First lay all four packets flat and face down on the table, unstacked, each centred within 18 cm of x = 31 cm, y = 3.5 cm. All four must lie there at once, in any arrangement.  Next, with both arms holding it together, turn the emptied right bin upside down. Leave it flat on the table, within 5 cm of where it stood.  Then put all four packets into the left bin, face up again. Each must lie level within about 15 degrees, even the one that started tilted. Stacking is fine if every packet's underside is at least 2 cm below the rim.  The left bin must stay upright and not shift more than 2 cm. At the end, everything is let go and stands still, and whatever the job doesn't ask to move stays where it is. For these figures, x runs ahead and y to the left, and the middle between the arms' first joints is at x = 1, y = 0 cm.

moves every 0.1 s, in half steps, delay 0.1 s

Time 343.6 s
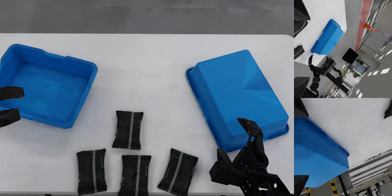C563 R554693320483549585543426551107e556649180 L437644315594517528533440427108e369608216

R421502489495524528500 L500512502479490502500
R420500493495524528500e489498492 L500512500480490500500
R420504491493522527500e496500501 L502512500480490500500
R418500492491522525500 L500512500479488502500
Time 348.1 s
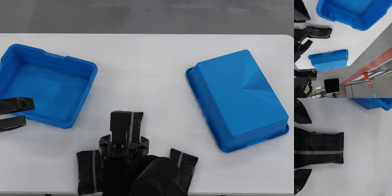C563 R485706317499579561600503497090e550653226 L436655314578545543550413500108e367601214

R502512513
R502512511
R500510510e517492528
R500510510e520490532
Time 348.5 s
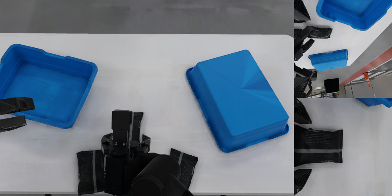C563 R484709319499579561600504497090e552652230 L436655314578545543550413500108e367601214

R508512514
R504510509
R503504505
Re508496510
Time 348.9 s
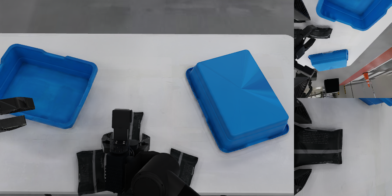C563 R485711320500579561600502498090e554651233 L436655314578545543550413500108e367601214

Re508496510
R506500503
R504502501
hold
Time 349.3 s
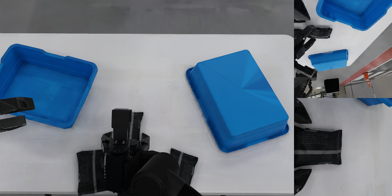C563 R485710321500579561600502498090e555651234 L436655314578545543550413500108e367601214

hold
hold
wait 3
R500500500500500500460 L514500503502500492489
R500500500500500500460 L530500504503500486489
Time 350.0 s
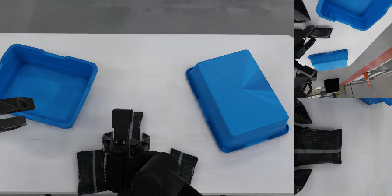C563 R485710321500579561600502497083e555650235 L437654315579543543548412499106e367602215

R500500500500500500460 L536502503501500484491
R500502498500500500460e511494514 L536500503503500482500
R500484492502498511460e535494507 L536500503503500482500
R498464487504496523460 L534502504503500482500
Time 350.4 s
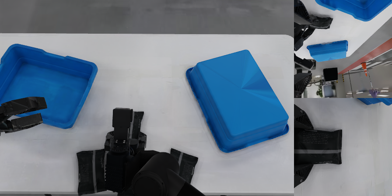C563 R485709320497579562600505498069e558650234 L445655315584532544537407497096e369607215

R498446489504498531490 L533500506503500482500
R500440492503500535490 L533500506503500482500
R501438494503500537490 L534500504503500482500
R501436496503500537490 L533500506503500482500
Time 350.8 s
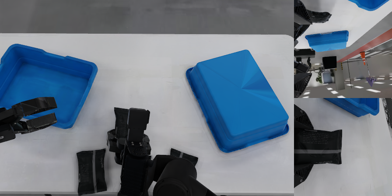C563 R484699318477574563596529500068e569650230 L452654316587520545525403495096e372615216

R501436496503500537490 L533500506501500482500
R501436496505500540490 L533500506501502482500
R503438494505500538490 L534500504503502482500
R503438494503500537490 L534500504503502482500
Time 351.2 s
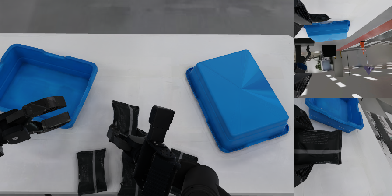C563 R483686317457564564584554503068e578649223 L459654317589508545512401493096e377622217

R501438494503500539490 L534500504501502482500
R505440495503500537490 L534500504501502484500
R503442493503500537490 L536500505501502484500
R503440494503500537490 L536500505501504482500
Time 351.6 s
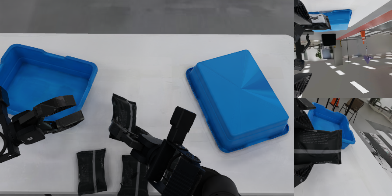C563 R482674315440548565566575506068e585647216 L466653319590496544500400491096e382629220

R503442493503500537490 L534502504501504482500
R503442494503500537490 L533502506501504484500
R503446493503500537490 L534500504501504484500
R503446493503502537490 L534500504501504482500
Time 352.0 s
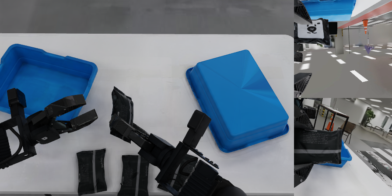C563 R482663313429528564543590509068e588645210 L472653320590484541487401490096e388635223

R503468496502502523490 L522502502500502490500e526520511
R498472498503502519490 L522502502500502492500
R496464499502500523490 L524498505502502490500
R496474499501500518490 L524500503500502492500
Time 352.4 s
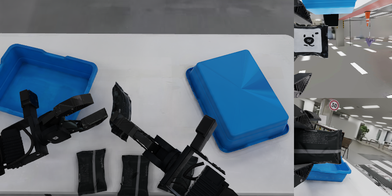C563 R481656311425515565527596510068e588645207 L478653320589476540479403489096e393639225

R491486502500502510490 L520498500
R487494504499502506490 L518498499
R485496501 L519496497500502498500
R487496504501502504490 L517498497
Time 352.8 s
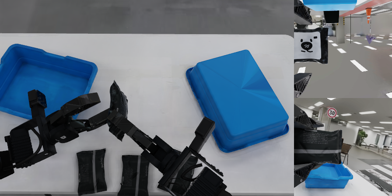C563 R479655311425512565523597510068e586646206 L481652320588475540477403490096e396640226

R485494503 L516496499
R485494503 L516498499
R487494504 L515496499
R493494505 L509500498
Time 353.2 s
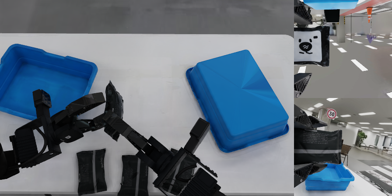C563 R477655311425510565522597511068e584647206 L484651320588474539477403490096e397641226

R497494504 L504500499
R499494504
R499494504
R500496502
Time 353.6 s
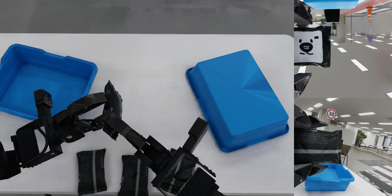C563 R476655312425510565522597510068e584647206 L484651320588474539476403490096e397641226

hold
hold
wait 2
L500500500500500498460
L500500500500500498460
